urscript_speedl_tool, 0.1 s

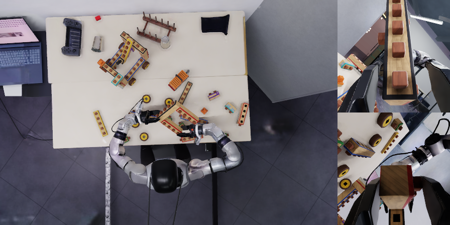R 61 1353 -44, -93 35 -9, -19 -69 -70, 43. L -49 1298 43, 92 -37 11, -19 -69 -70, 50. Camera 1505, 0 100 5, 100 0 0

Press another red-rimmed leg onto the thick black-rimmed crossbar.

speedl(in_tool([0.000, 0.000, 0.000, 0.00, 0.00, 0.00]), a=5) # right
rq_move(255) # right
speedl(in_tool([-0.015, 0.007, -0.115, 0.05, -0.24, 0.31]), a=5) # left
rq_move(96) # left
